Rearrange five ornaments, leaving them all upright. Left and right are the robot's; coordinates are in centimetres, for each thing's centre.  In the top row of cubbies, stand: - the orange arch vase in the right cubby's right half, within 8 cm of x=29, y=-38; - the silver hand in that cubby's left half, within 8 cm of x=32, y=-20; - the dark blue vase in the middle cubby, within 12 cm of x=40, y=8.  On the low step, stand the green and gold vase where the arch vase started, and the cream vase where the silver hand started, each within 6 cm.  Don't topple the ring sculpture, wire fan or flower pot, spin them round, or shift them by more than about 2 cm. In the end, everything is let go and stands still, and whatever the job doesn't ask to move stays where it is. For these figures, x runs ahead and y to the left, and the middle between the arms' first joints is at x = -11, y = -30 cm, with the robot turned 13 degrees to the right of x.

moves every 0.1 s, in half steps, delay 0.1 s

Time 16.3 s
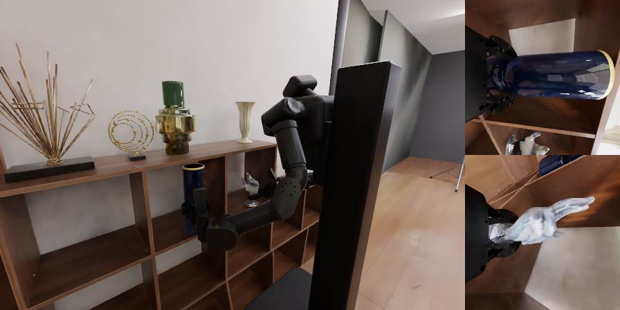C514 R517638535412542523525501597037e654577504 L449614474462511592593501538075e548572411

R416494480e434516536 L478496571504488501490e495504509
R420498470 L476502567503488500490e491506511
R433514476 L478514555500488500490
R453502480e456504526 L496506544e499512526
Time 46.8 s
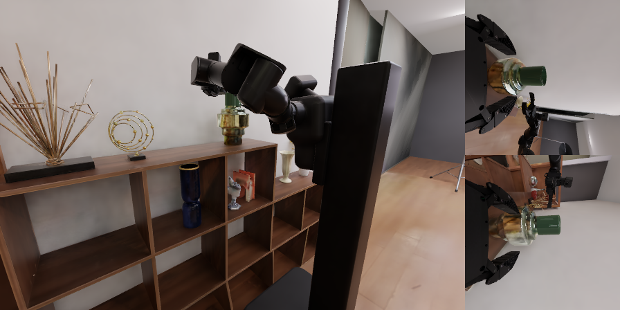C514 R531502558401501488488503599097e668540575 L490484514527518595596500473106e514488381

R445392457507490498500
R460414467506492500500
R474436475506494500500
R488468489
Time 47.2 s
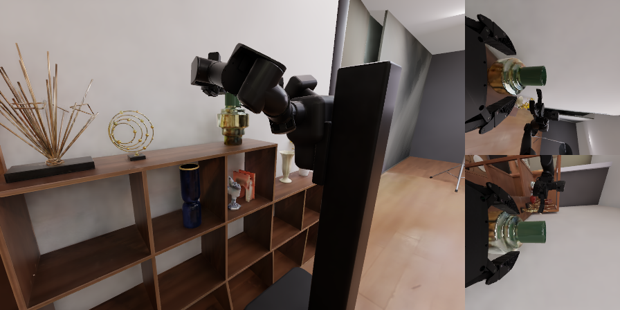C514 R523487551402504483483501598097e650531587 L490484514527518595596500473106e514488381

R495484496e483498504
Re490506499
R500494500
R500496503
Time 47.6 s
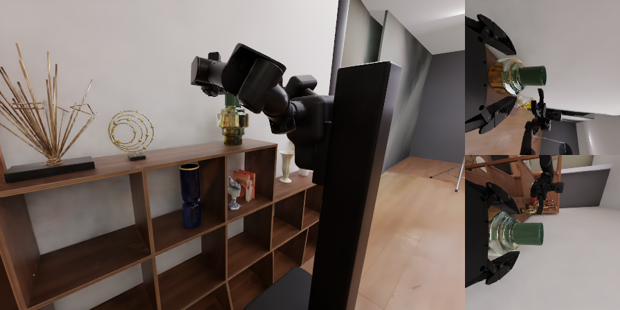C514 R522485551402504482482500598097e646529588 L490484514527518595596500473106e514488381

R500496503
hold
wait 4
R481500497500500500508
R461500496499500502508
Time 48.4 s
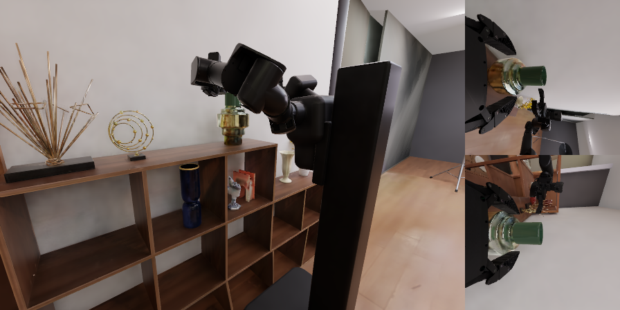C514 R522485551402503482482500598097e644529588 L490484514527518595596500473106e514488381

R434498490500498500507
R417498489
R409498482
R409500479
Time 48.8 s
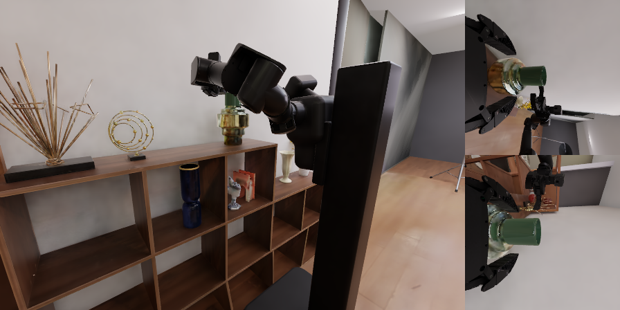C514 R506484550402503482482500598105e629529588 L490484514527518595596500473106e514488381

R421500478
R432500483e429500484
R451498489e448502487
R467498490
